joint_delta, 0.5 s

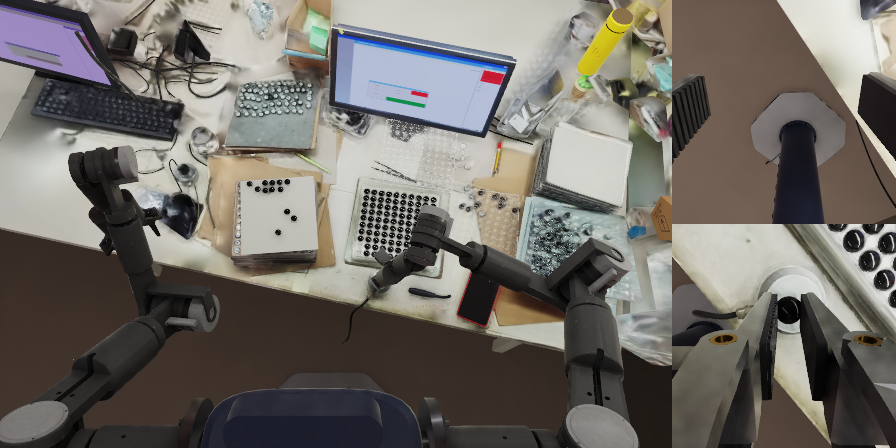R joints -38 71 29 -107 51 101 32, 394 -140 106, 16 13 -98, 63 -77 0, 13. L joints -129 -105 88 -104 23 145 -31, 445 422 198, -7 1 -100, 66 -75 -6, 75. Camera 45 -36 1356, 36 1 -93, 0 -100 -1

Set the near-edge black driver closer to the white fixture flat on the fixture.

R505491487502507480503495
